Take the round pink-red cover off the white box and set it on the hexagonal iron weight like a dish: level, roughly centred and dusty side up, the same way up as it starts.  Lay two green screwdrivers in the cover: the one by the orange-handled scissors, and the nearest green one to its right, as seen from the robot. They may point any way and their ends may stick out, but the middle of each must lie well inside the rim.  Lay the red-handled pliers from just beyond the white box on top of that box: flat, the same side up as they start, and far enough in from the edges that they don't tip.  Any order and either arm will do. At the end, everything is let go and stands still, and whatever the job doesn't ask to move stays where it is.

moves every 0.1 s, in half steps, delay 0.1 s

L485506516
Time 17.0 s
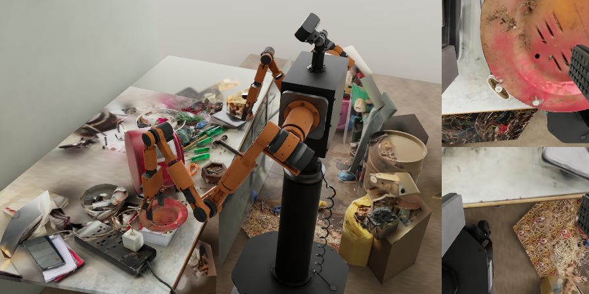C534 R530799751474596506539504592073e595781749 L438796575500600500539500592073e485768550

R496502497 L477516526498496498500
R496500497 L452524554498494498491
L432534575500492498491
L432534573500492500488
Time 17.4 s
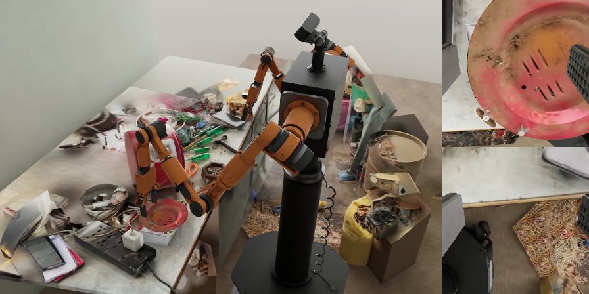C534 R530799751474596506539504592073e595781749 L429800584499600500537500593067e482765554

L439536566500494500495
L464540540
L487542518
L500544502
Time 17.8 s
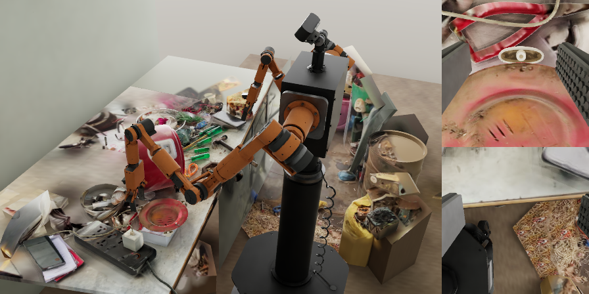C534 R530799751474596506539504592073e595781749 L418806597498600501534500594059e478759560

L505544497
L505528493
L505512493
L507506493
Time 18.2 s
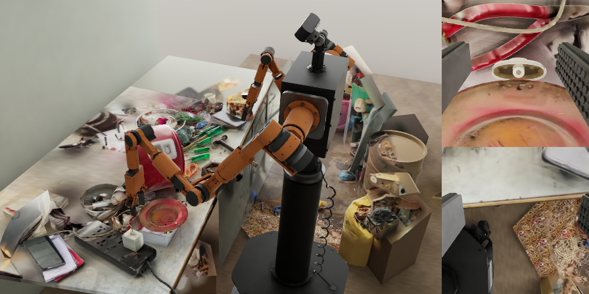C534 R530799751474596506539504592073e595781749 L417812597498600501533500594059e479761560

L507506493
L505506495
L505506495
L505504497
L503504496
hold
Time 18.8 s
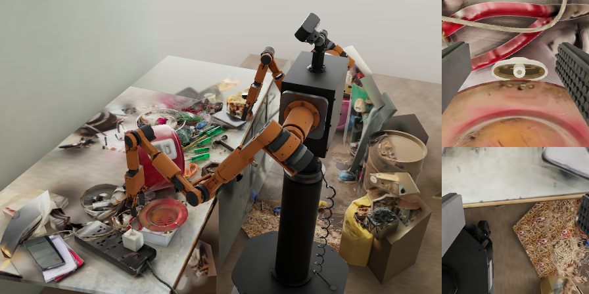C534 R530799751474596506539504592073e595781749 L417813597498600501533500594059e479761560

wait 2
L504500503500498498488
L505500505498496498488
L504500503498498500460
L500500500500500500460
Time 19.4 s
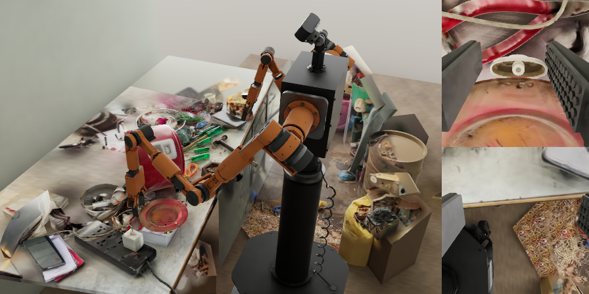C534 R530799751474596506539504592073e595781749 L418813597500600500532500595041e479761561

L500500500500500500464
L500500500500500500464
L500500500500500500464
L500478500
L502456502
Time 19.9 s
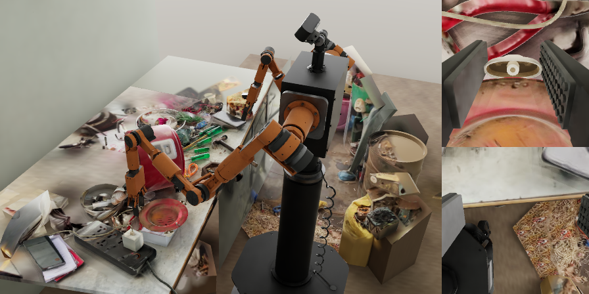C534 R530799751474596506539504592073e595781749 L418813597500600500532501595037e479761561

L514462502500488500490
L526474503500478500490
L556488506500462500490
L582498509500446500490
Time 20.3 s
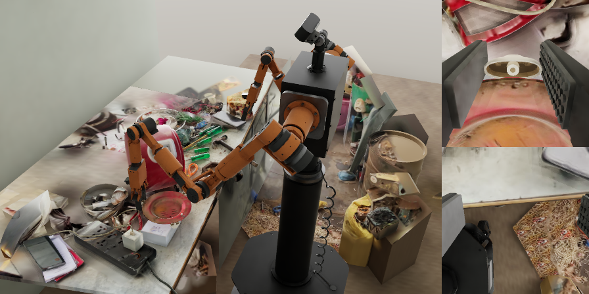C534 R530799751474596506539504592073e595781749 L423805597499600500518501598037e481761565

L602504508500440500490
L612502510500438500490
L614502512500438498490e584544531
L613502516500436500490e584540527
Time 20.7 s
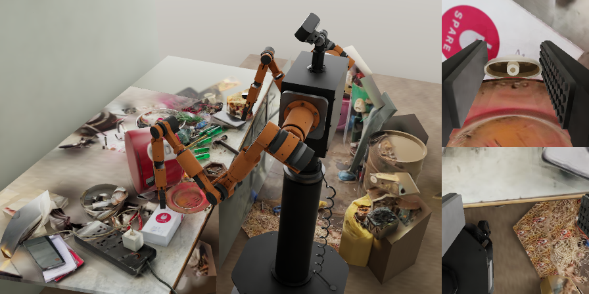C534 R530799751474596506539504592073e595781749 L444805600499600500471500596037e498771574

L610504530500440500490
L612502545502438500490
L601502559500438498490
L591502569500438498490e548510517
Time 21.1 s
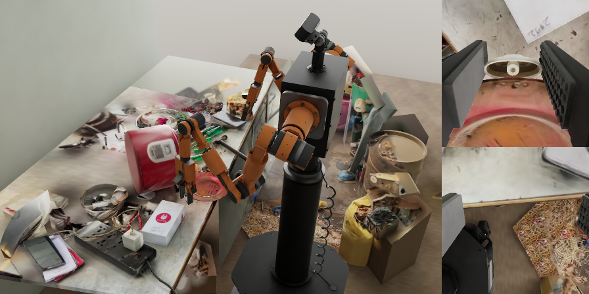C534 R530799751474596506539504592073e595781749 L468805607499600500429499570037e516777583

L565504581500454500490e512506500
L544506591500472500490
L524504571500482500490
L513502549500492500490e483492503
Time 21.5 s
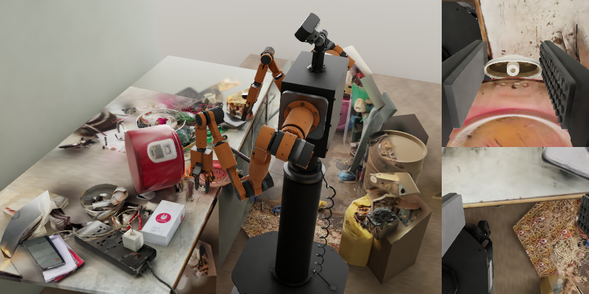C534 R530799751474596506539504592073e595781749 L481807624500600500410500543037e521777586

L506502521
hold
hold
hold
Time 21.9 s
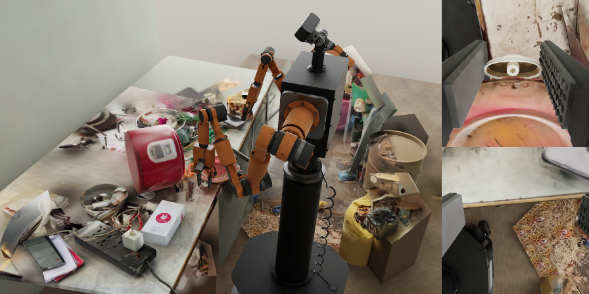C534 R530799751474596506539504592073e595781749 L482807629500600501409500541037e519776587

L506504521500492500490
L513508541500484500490
L522512561500478500490e481490505
L525514574500474500490e474486508
L517520552500484500490
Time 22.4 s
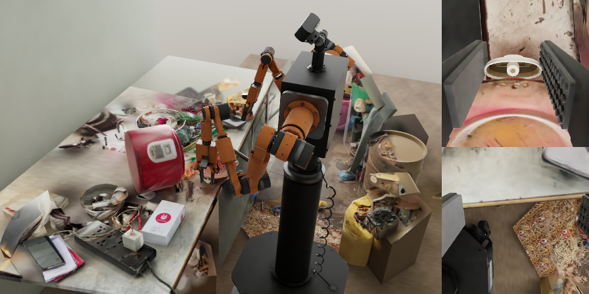C534 R530799751474596506539504592073e595781749 L485809639500600500404500527037e518775588

L509524530502492500490
L506528513
L502528502
L500516500500500500519e490504488
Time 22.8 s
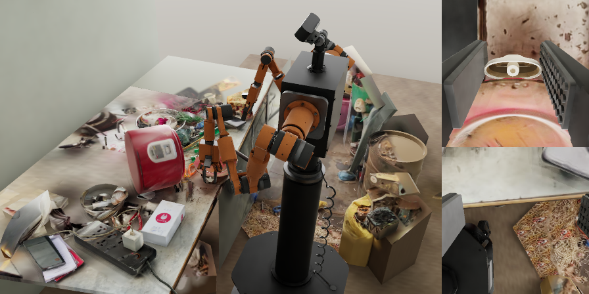C534 R530799751474596506539504592073e595781749 L487814645500600501402500521037e517774589

L500504500498500500519e487500492
L500500500500500500518
L500500500500500500507
hold
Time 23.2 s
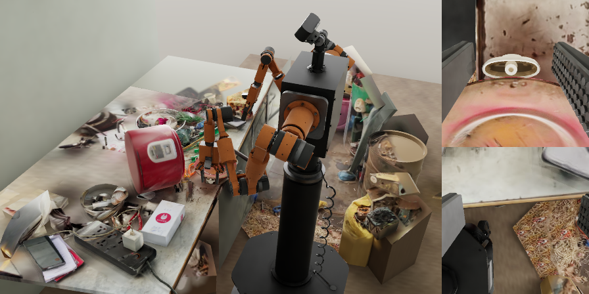C534 R530799751474596506539504592073e595781749 L487815645500600501402500521054e516774588

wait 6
L500476500
L500452500
L494452487
L488460476500498500500
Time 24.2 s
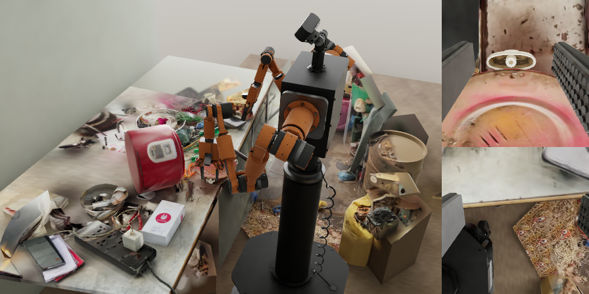C534 R530799751474596506539504592073e595781749 L487809644500600501402500521054e515773589

L472480440500494500494
L459496409500492502494
L442502394500490502489
L432504390500490500493
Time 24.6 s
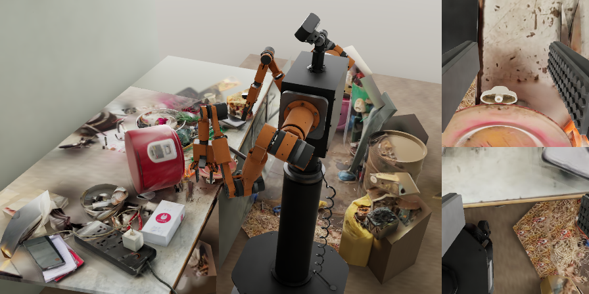C534 R530799751474596506539504592073e595781749 L480805630499600501401499516047e511775583

L417504398500488500492
L405502410500488500500
L392502422500488500494
L386502433500486500500
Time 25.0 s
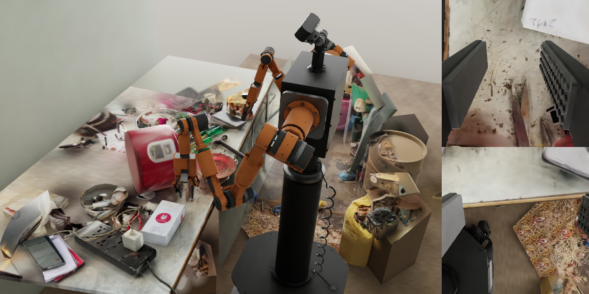C534 R530799751474596506539504592073e595781749 L462806609500600501400499508037e501775569

L382502434500486502495
L382502434500488502500
L387502437500488500495
L391502440500488500500
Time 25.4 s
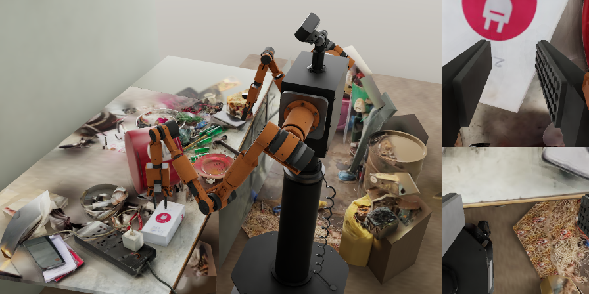C534 R530799751474596506539504592073e595781749 L437807595499600501400499499031e488770559

L415510452500490500500
L443518469500492500500
L468530484
L485538491
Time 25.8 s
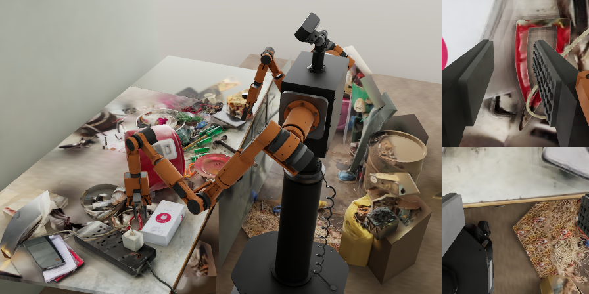C534 R530799751474596506539504592073e595781749 L421810586499600500400499492028e480764553

L497524495
L500506498
hold
hold
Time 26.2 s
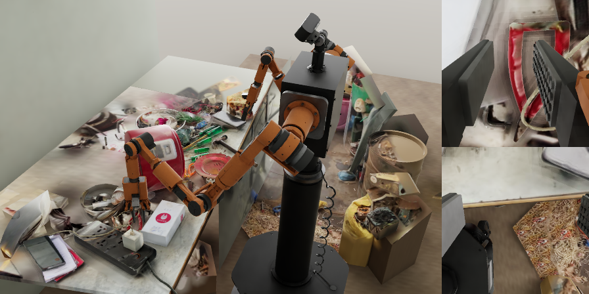C534 R530799751474596506539504592073e595781749 L420814586500600501400500492028e481765552

L499518506500498500500
L498538512500494500500
L501536508
L502528502
L500526500
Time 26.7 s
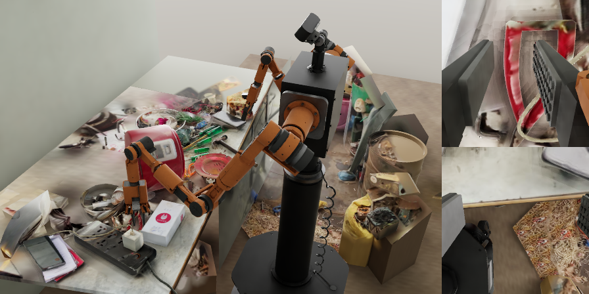C534 R530799751474596506539504592073e595781749 L419820587499600501401499490028e482766552

L500524500
L500514500
hold
hold
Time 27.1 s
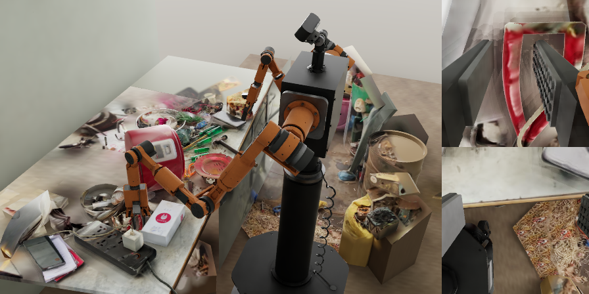C534 R530799751474596506539504592073e595781749 L419824587499600501401499489028e483767552

hold
L500500500500500500472
L500500500500500500472
L500500500500500500484
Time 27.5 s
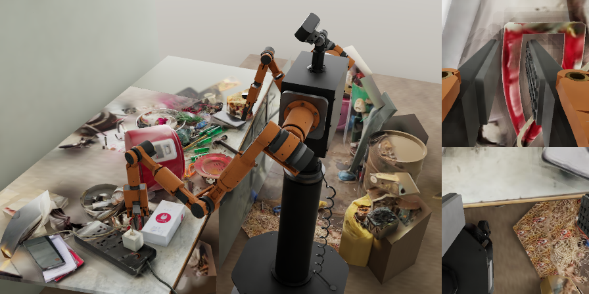C534 R530799751474596506539504592073e595781749 L419824587499600501401499489018e483767552

L500500500500500500484
L500500500500500500484
L500500490
L500498480
L499498471500506500490
L498500467498510500490
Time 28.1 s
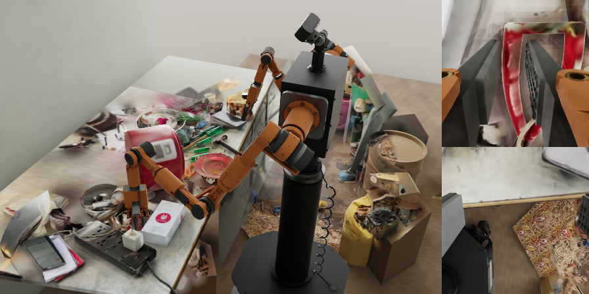C534 R530799751474596506539504592073e595781749 L419824585499600501400499491017e483767550

L497500469499522496490
L499498471501530494490
L500492478504534489490
L501488484504540480490
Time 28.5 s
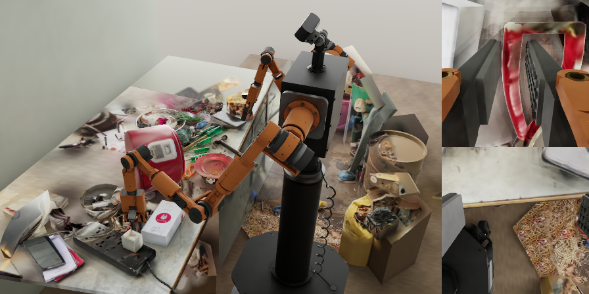C534 R530799751474596506539504592073e595781749 L419823579503600501400503510017e481765544

L499482494502530488490
L496478499502520500490
L498464500501512506490
L498448500500502510490
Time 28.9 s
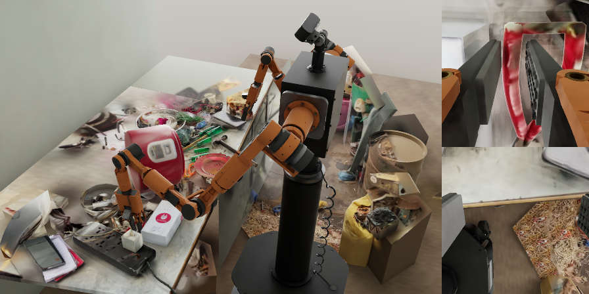C534 R530799751474596506539504592073e595781749 L419820577509600501405508530017e476761542

L502436500499500514490
L506430499499500514490
L534458494499500508490e521522508
L558488492e535536506
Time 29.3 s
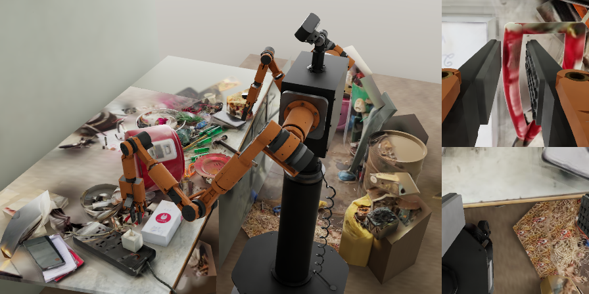C534 R530799751474596506539504592073e595781749 L420806577500600501405499530017e478762541

L587504489498502500490
L606506489
L583508491500504498490
L552508491
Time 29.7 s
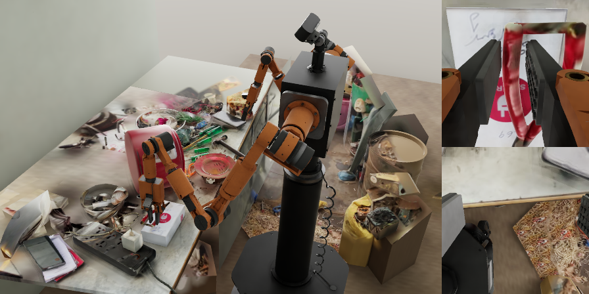C534 R530799751474596506539504592073e595781749 L439806574499600500405499532017e487771541

L525504496e521516508
L506502499e510508510
hold
hold
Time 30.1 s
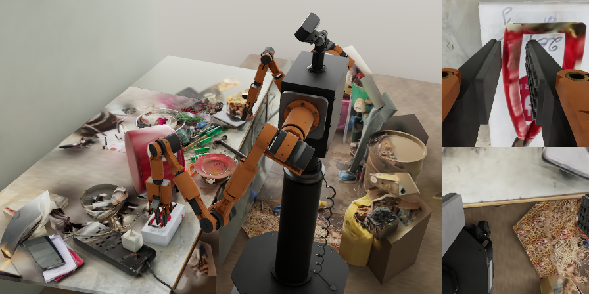C534 R530799751474596506539504592073e595781749 L444807574500600500405500532017e491774541

hold
L500508500
L500518500
L500520500
L500520500
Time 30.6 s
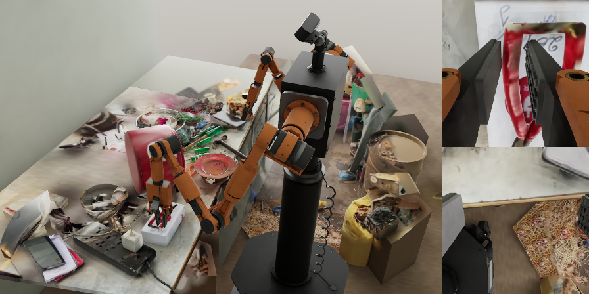C534 R530799751474596506539504592073e595781749 L443809574500600500405500532017e492775541

L500512500500500502514
L500502500500500502510
L502500500500500500509
hold
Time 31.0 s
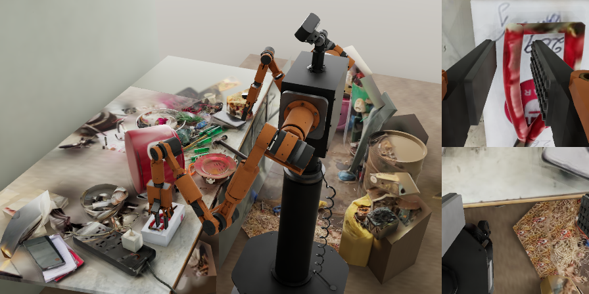C534 R530799751474596506539504592073e595781749 L443811574499600500405499533025e493776540

hold
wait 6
L498478500
L498456500
L478444508
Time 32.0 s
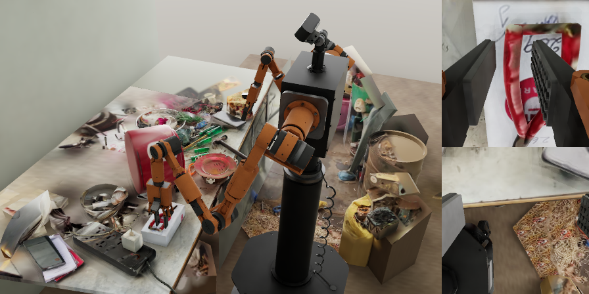C534 R530799751474596506539504592073e595781749 L443808574499600500406499533026e491774541

L460438517
L463450516
L469464513
L484482507
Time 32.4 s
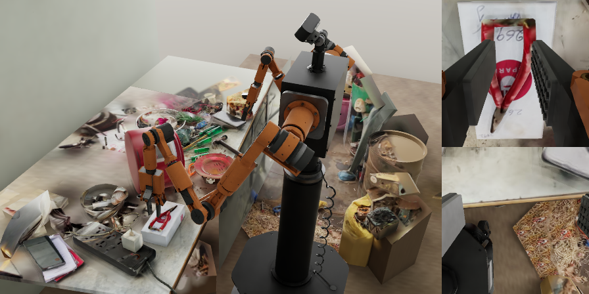C534 R530799751474596506539504592073e595781749 L436797576498600500405498533026e483768546

L496494501
hold
hold
R487502492500494498500
R473504483501490496500
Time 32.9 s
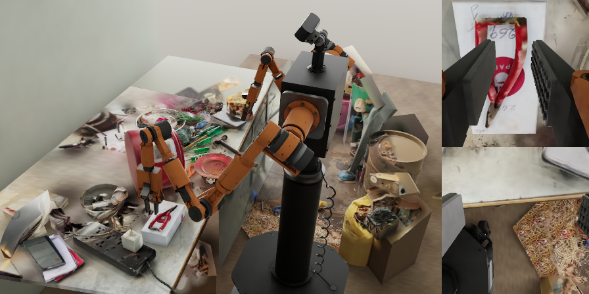C534 R529799751475597506538504592073e593781749 L435795577498600500405498532026e482766546

R444506463501478492491
R420508449502468488491
R405508440501464486486
R398510437501460484492
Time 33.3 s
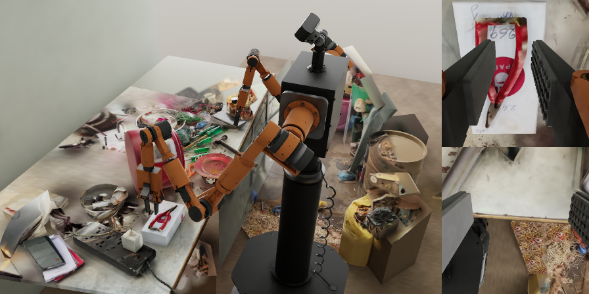C534 R516801742482598502520502598062e581777747 L435795577498600500405498533026e482766546

R392510434503458484488
R396510434503460484492
R398510435503462484488
R405510440502464486493
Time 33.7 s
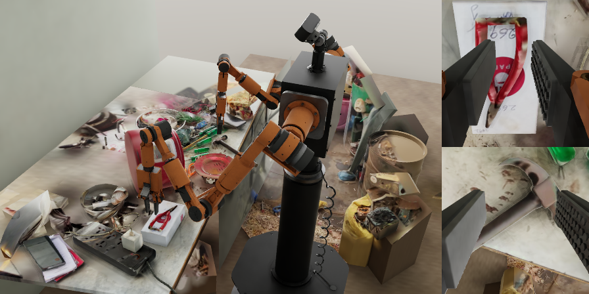C534 R494804728494600499489500599047e560767741 L435795577498600500405498532026e482766546

R429522457502476490494
R449536466501488496500
R467540478500494498500
R482538487
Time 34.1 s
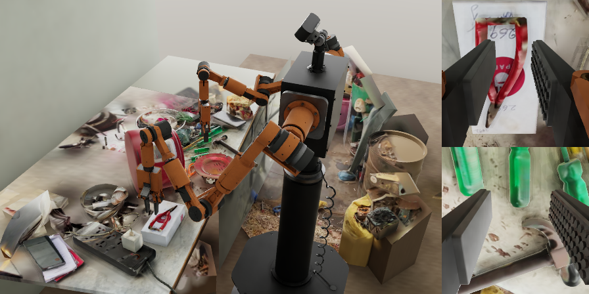C534 R480810719500600500473500596040e548759734 L435795577498600500405498532026e482766546

R491520494
R498504500
Re502506490
Re502506490
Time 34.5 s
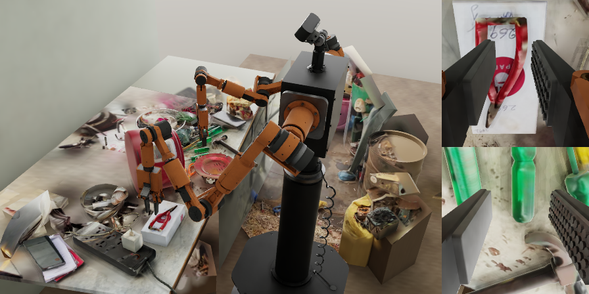C534 R478813719500600500473500596040e547759732 L435795577498600500405498532026e482766546

hold
hold
hold
hold
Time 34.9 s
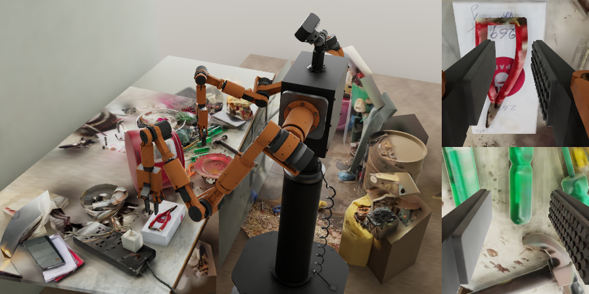C534 R478813719500600501473499596040e547760731 L435795577498600500405498532026e482766546

R494516499500498500494
R488532498498498502494
R492532499498500500495
R496528499
R496526499
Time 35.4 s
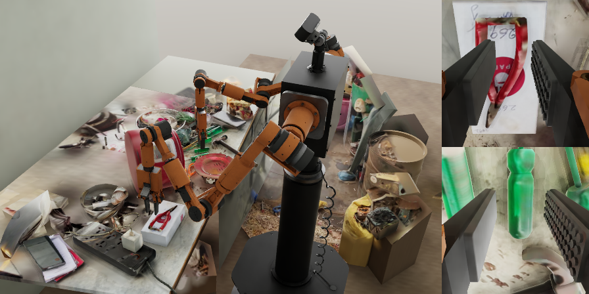C534 R476818719500600499472501596034e548760730 L435795577498600500405498532026e482766546

R498524500
R500522498e509512485
R500520500e509512483
R500512498
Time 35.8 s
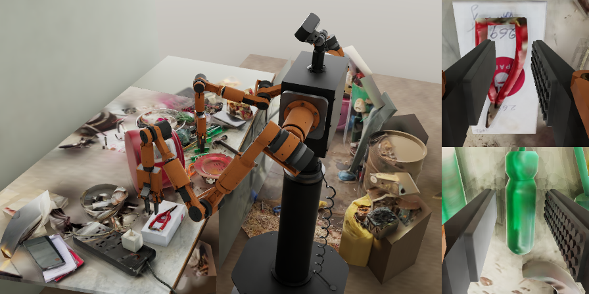C534 R476824719500600500472500596034e549762728 L435795577498600500405498532026e482766546

hold
hold
hold
R500500500502500500467
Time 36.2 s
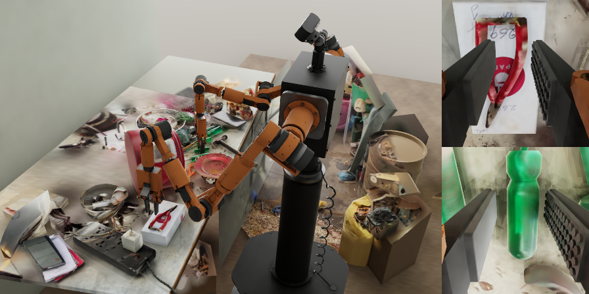C534 R476825718500600500472500596034e549762728 L435795577498600500405498532026e482766546

R500500500500500500467
R500500500500500500480
R500500500500500500482
R500500500500500500481
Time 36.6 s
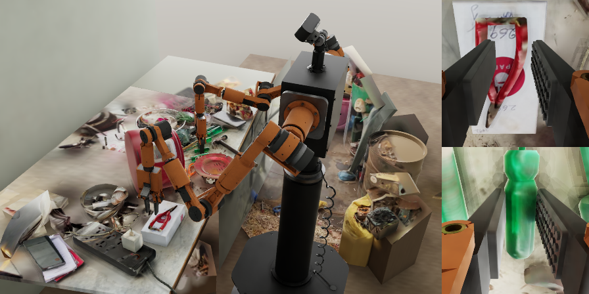C534 R476825718500600500472500596020e549762727 L435795577498600500405498532026e482766546

R500500500500500500481
R500476500
R500454500
R502430498
R501406496
